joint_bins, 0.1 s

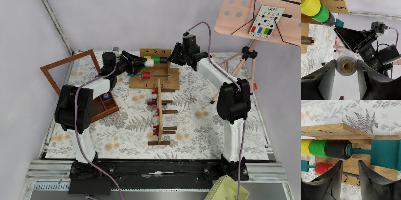R joints 19 127 108 -18 -4 32, 560 -70 153, 73 35 -59, 4 -88 -47, 25. L joints -11 111 68 31 34 -83, 490 82 207, 69 -70 -18, 11 -13 98, 37. Camera -125 44 896, 50 0 -87, 1 -100 1

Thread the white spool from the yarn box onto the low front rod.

128 124 112 147 121 151 99 128 130 128 130 128 126 62
